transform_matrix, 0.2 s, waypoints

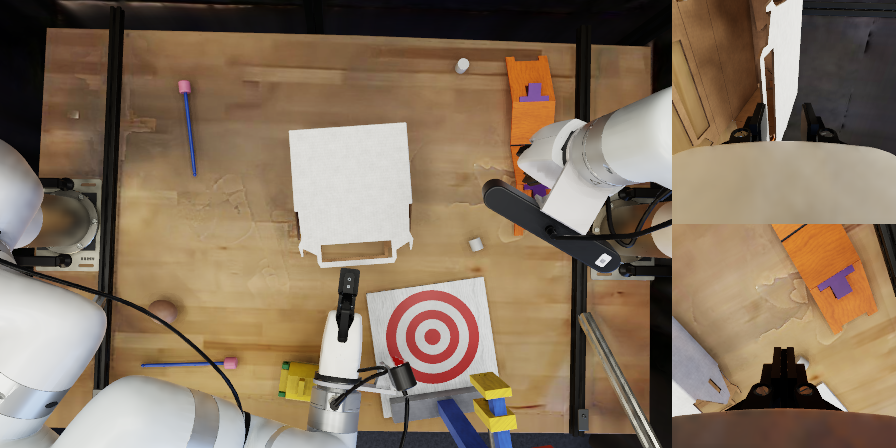R 77 -278 202, 1 0 -100, -49 -87 0, 0. L -89 -5 128, 97 -11 -21, 21 2 98, 30. Camera -20 20 860, 3 0 -100, 2 -100 0
right matrix: 0.871 -0.491 0.006 0.077 -0.491 -0.871 0.000 -0.278 0.005 -0.003 -1.000 0.202; gripper: 0.000
left matrix: 0.099 0.214 0.972 -0.089 0.994 0.023 -0.106 -0.005 -0.045 0.977 -0.210 0.128; gripper: 0.030

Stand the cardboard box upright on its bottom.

right matrix: 0.871 -0.490 0.005 0.077 -0.490 -0.871 -0.001 -0.278 0.005 -0.002 -1.000 0.202
left matrix: 0.105 0.206 0.973 -0.079 0.993 0.024 -0.113 -0.008 -0.047 0.978 -0.202 0.109
